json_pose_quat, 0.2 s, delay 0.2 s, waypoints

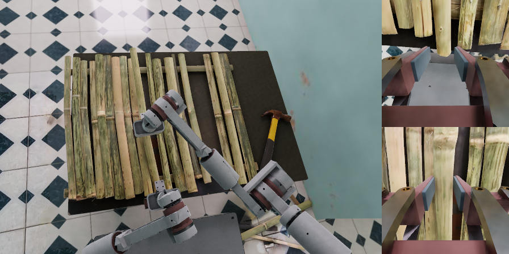R 549 67 48, 24 3 -97, 11 -99 0, 28. L 308 41 53, 6 0 -100, 8 -100 0, 38. Camera 256 90 873, 34 -21 -92, -15 -97 17
{"right": {"position": [0.549, 0.067, 0.048], "rotation": [0.008, -0.991, -0.054, -0.120], "gripper": 0.028}, "left": {"position": [0.308, 0.041, 0.053], "rotation": [0.000, 0.999, 0.039, 0.030], "gripper": 0.038}}

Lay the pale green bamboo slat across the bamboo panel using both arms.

{"right": {"position": [0.550, 0.066, 0.058], "rotation": [0.006, -0.993, -0.054, -0.102], "gripper": 0.000}, "left": {"position": [0.307, 0.040, 0.056], "rotation": [0.000, 0.999, 0.041, 0.031], "gripper": 0.042}}
